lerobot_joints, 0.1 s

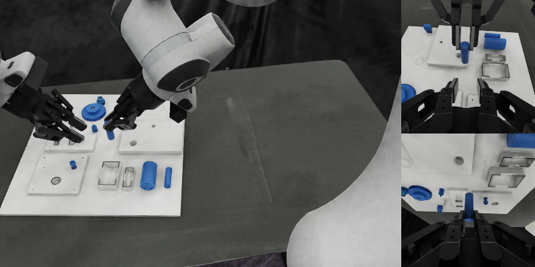R joints -14 25 42 -130 77 158 4, 497 75 115, 12 70 -70, -99 15 -2, 15. L joints 10 21 -7 -126 -49 124 93, 503 156 96, -11 -66 -74, -99 13 2, 30. Camera -120 -5 707, 67 -13 -73, -18 -98 1
{"right_j1.pos": -14.1, "right_j2.pos": 24.6, "right_j3.pos": 42.1, "right_j4.pos": -129.7, "right_j5.pos": 76.9, "right_j6.pos": 157.8, "right_j7.pos": 4.1, "right_grip.pos": 18, "left_j1.pos": 10.4, "left_j2.pos": 21.2, "left_j3.pos": -6.9, "left_j4.pos": -126.3, "left_j5.pos": -48.8, "left_j6.pos": 124.2, "left_j7.pos": 93.0, "left_grip.pos": 35}

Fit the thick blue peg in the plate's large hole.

{"right_j1.pos": -12.1, "right_j2.pos": 25.0, "right_j3.pos": 41.8, "right_j4.pos": -128.9, "right_j5.pos": 75.5, "right_j6.pos": 158.6, "right_j7.pos": 7.5, "right_grip.pos": 0, "left_j1.pos": 11.2, "left_j2.pos": 22.0, "left_j3.pos": -7.4, "left_j4.pos": -126.3, "left_j5.pos": -51.1, "left_j6.pos": 123.2, "left_j7.pos": 96.1, "left_grip.pos": 36}
